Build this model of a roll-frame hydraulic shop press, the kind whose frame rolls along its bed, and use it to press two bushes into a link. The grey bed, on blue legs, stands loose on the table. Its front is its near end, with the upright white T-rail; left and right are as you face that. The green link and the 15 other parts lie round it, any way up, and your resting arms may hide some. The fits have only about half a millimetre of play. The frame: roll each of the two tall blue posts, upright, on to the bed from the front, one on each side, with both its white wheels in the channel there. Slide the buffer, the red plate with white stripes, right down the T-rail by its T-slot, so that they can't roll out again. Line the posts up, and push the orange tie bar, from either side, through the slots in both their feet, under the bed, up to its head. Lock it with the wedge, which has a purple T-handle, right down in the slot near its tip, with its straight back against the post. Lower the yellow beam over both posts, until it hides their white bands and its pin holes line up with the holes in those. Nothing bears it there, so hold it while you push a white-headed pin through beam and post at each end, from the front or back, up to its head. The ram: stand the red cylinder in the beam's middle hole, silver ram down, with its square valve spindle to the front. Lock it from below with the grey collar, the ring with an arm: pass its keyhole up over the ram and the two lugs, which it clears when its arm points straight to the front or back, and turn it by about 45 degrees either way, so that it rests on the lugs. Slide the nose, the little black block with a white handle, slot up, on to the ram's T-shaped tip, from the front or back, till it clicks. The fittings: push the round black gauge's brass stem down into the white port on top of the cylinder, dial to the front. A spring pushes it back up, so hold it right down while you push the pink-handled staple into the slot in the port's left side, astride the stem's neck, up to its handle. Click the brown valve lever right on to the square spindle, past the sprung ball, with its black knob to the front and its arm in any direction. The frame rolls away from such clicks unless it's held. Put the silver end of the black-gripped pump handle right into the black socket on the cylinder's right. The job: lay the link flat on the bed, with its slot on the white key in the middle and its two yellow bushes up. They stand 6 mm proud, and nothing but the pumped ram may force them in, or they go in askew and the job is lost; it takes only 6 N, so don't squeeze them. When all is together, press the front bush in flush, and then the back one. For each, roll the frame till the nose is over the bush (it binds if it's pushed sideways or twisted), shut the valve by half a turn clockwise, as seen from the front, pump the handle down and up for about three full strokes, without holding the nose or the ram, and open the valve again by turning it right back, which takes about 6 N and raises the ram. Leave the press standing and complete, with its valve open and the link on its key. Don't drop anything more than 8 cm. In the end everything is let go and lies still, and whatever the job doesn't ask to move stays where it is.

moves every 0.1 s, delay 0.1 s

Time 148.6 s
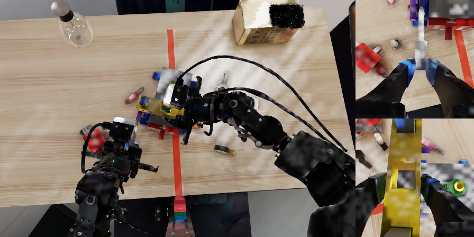C577 R493656294427565519525499597034e569606248 L474653273512585551597502475013e454623197

L504501505
L503500507
L503499508
L502499505
